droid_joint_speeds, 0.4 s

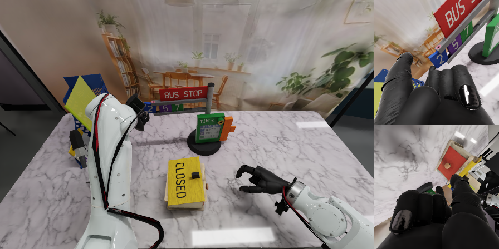R joints -118 -37 85 -103 -12 -25 5, 339 -207 125, -3 97 -24, -98 2 17, 38, tips 12 -113 201, 16 -163 199, -3 -121 122, 12 -123 89, 27 -118 103. L joints 69 -101 -88 -107 -70 44 83, 581 161 298, 100 -6 4, 4 -10 -99, 58, tips -30 98 222, -30 168 205, -22 118 121, -8 119 114, 8 117 107. Camera 90 -12 704, 68 0 -73, 0 -100 0

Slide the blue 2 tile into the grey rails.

[0.00, 0.00, 0.00, 0.00, 0.00, 0.00, 0.00, 0.56, 0.000, 0.000, 0.000, 0.000, 0.000, 0.000, 0.000, 0.000, 0.000, 0.000, 0.000, 0.000, 0.000, 0.000, 0.000, -0.03, -0.02, 0.10, 0.05, 0.04, -0.12, 0.02, 0.35, 0.000, 0.000, 0.000, 0.000, 0.000, 0.000, 0.000, 0.000, 0.000, 0.000, 0.000, 0.000, 0.000, 0.000, 0.000]
